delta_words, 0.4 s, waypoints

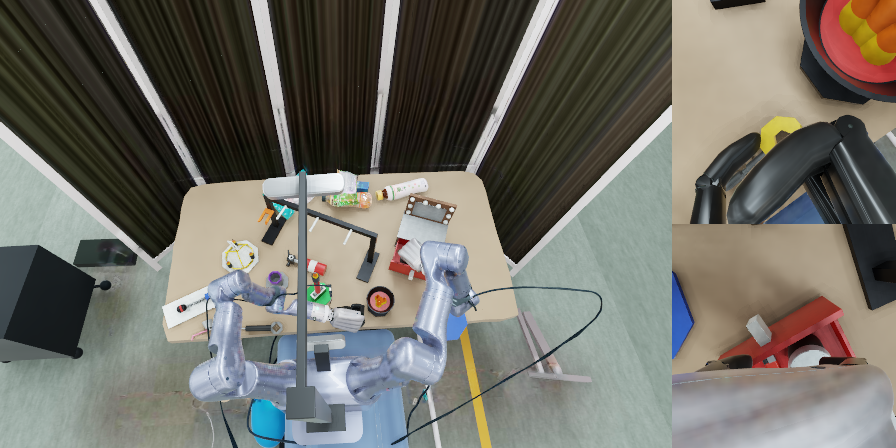R 252 1220 517, 2 100 6, -65 -3 76, 60, tips -14 83 140, -25 129 153, -27 73 96, -43 81 86, -57 79 69. L 52 1300 359, 20 92 34, 85 1 -53, 33, tips 21 85 125, 44 110 144, 37 72 85, 53 78 76, 67 77 62. Camera 1331, -1 88 48, 100 1 0

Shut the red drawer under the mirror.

R right 3 down 10 near 62 tipaway 2 ccw 1 tipleft 1 open 8t500501499 L left 11 up 2 away 17 ccw 11 close 33t500500500i500500500
